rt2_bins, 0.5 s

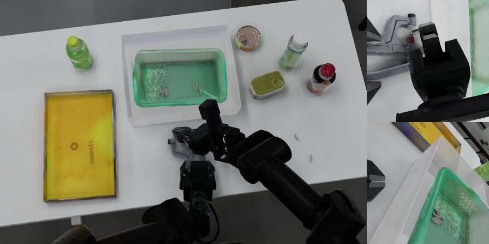R 488 15 32, 37 73 -57, 62 -65 -43, 3. L 389 -34 20, 77 -6 -64, -7 -100 0, 55. Camera 144 24 1368, 27 -2 -96, -7 -100 0

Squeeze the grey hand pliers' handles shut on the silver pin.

0 126 129 129 128 127 128 255 128 128 128 128 128 128 147
